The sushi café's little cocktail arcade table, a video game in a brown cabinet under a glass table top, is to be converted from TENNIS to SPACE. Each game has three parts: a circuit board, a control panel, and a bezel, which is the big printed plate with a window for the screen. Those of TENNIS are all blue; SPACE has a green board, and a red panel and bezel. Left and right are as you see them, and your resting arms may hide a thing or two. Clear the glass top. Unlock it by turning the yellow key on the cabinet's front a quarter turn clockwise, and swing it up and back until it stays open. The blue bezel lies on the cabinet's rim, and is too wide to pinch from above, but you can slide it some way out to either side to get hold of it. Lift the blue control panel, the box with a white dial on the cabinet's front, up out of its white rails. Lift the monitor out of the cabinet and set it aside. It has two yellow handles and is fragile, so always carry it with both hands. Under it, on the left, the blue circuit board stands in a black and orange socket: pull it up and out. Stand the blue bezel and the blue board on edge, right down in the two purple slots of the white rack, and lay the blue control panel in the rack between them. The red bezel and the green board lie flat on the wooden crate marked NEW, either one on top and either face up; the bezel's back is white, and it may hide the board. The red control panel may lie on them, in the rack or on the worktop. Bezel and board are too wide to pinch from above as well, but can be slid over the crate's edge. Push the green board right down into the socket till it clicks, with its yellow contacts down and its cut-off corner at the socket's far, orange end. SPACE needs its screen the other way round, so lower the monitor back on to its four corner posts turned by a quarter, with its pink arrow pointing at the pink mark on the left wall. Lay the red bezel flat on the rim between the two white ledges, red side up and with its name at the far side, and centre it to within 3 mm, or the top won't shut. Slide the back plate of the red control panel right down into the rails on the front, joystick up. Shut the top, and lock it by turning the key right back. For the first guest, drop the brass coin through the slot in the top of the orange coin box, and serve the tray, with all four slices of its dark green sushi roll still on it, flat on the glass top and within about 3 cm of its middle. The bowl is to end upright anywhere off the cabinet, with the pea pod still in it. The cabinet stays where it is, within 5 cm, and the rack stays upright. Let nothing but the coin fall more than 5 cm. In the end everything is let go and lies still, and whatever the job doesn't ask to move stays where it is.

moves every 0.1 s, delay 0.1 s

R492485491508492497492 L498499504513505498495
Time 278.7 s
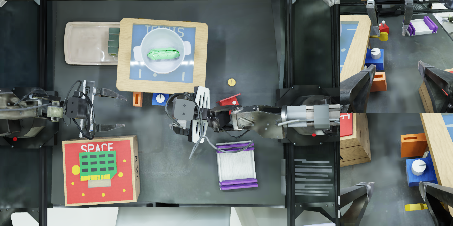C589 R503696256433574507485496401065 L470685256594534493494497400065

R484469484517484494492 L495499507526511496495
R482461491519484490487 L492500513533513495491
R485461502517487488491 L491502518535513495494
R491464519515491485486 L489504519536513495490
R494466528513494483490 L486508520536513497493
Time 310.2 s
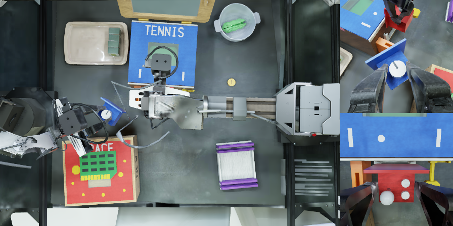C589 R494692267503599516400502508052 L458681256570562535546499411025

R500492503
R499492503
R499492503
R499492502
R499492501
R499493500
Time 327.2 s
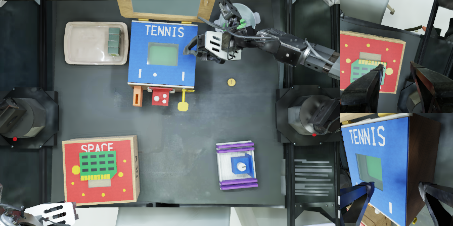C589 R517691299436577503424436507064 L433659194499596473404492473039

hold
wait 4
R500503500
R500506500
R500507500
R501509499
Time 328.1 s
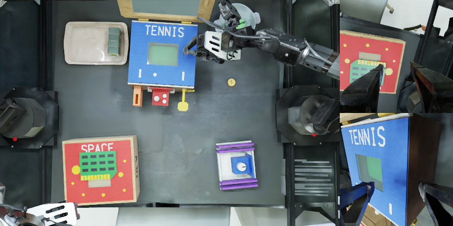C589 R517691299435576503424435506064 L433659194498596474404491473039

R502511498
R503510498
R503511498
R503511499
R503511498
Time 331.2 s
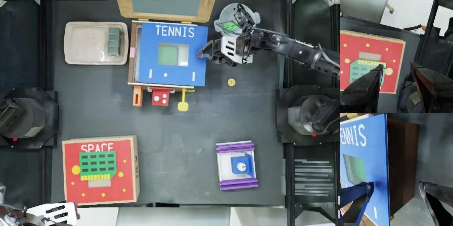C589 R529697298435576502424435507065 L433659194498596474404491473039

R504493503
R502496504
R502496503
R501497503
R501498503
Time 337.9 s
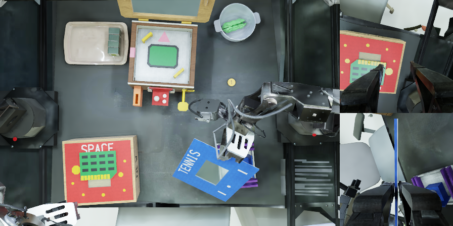C589 R537668222482579441468439428004 L433659194498596473404491473039

R526480455526476498497
R527481457526478499497
R528483461526481500497
R529484462526482502497
R527489467524485503497
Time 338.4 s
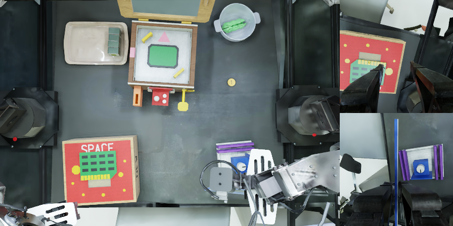C589 R553663204503597477494477403004 L433659194498596473404491473039

R524493471521488504497
R515504479515492504497
R507512483509495504497
R499509490504498503497
R497504494
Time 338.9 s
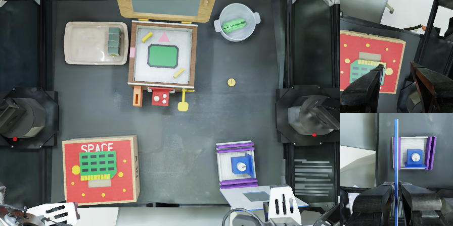C589 R562665196503600500507499400004 L433659194498596474404491473039

R496500497
R496499496
R496498496
R496498496
R497498496
R498498497
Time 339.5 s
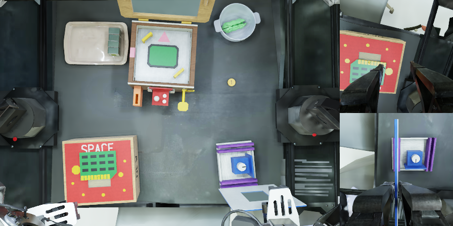C589 R562667196502600501507501400004 L433659194498596474404491473039

R498497498
R498497498
R499498499
hold
hold
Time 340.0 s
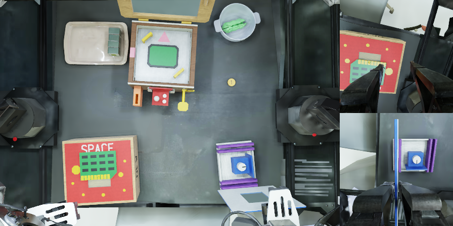C589 R561666195501600500507500400004 L433659194498596474404491473039

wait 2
R500504501
R500507502
R501509503500500500497
R502511504500500500497
R503511505
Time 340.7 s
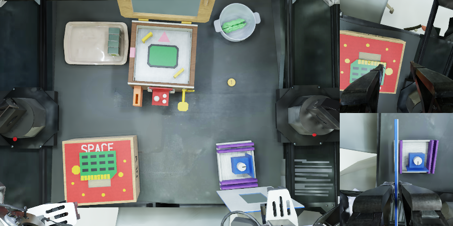C589 R561667194501600499507499400004 L433659194498596474404491473039

R502510506499500501497
R502507505
R501504505
R502502505
R502502505
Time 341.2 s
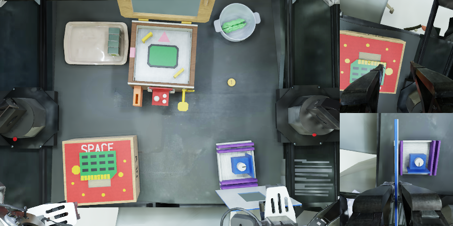C589 R561670195500600498507498400004 L433659194498596474404491473039

R501502504
R501502505
R501500503
R501500502
hold
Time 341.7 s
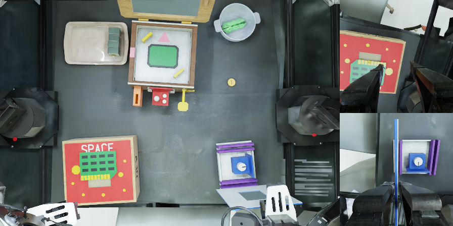C589 R562670195500600498507498400004 L433659194498596474404491473039

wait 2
R499503501501500499497
R500506500
R500507500
R500509499
R499511499502500499497
R499510498
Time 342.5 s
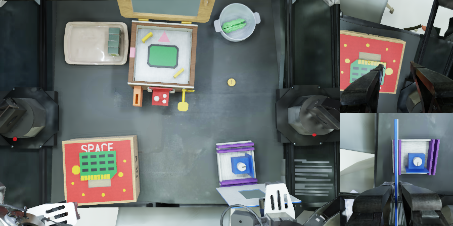C589 R562672196500600499507499400004 L433659194498596474404491473039

R500511498
R500511498501500498497
R500510498
R500510498
R500510498
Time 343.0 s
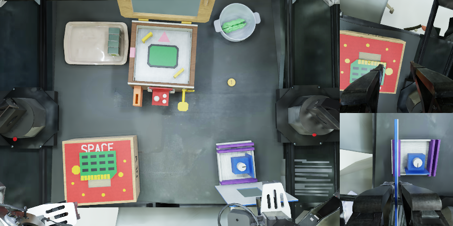C589 R561675196501600500507500400004 L433659194498596474404491473039

R500510499
R500510498
R501511498
R500509498
R501510498
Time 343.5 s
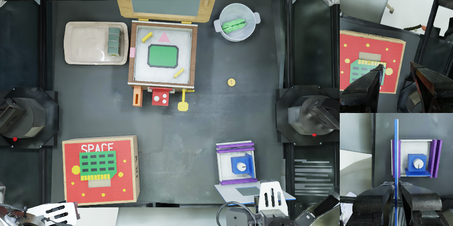C589 R561678196501600500507500400004 L433659194498596474404491473039

R500511498
R500510498
R500511498
R500500500500500500497
R500500500
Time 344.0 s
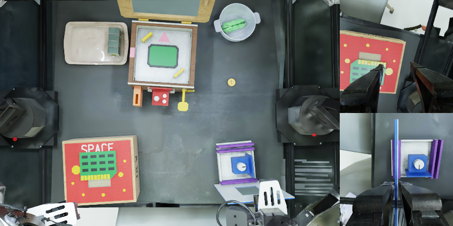C589 R561680196501600500507499400004 L433659194498596474404491473039

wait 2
R500501499500500500527 L514507522504488500500
R500501499500500500527 L528514543507475501500
R498487503499503500519 L538520560510466501500
R495472506499506500500 L538521563510465500500
R485463515496515500500 L534520564509466499494
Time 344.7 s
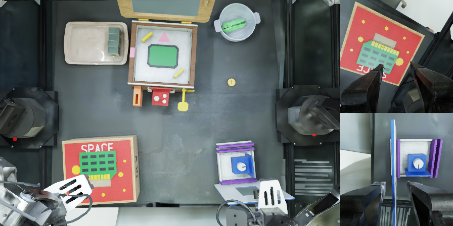C589 R561677197502600500505500400030 L445664211506598483420495441039

R477462523494523500500 L533521565509466499494
R468473535493532499500 L532521566509466498494
R464482542493538499500 L531522567508466497500
R463493547494540498500 L529522567507467496500
R464498549494541497500 L527521568507467495500
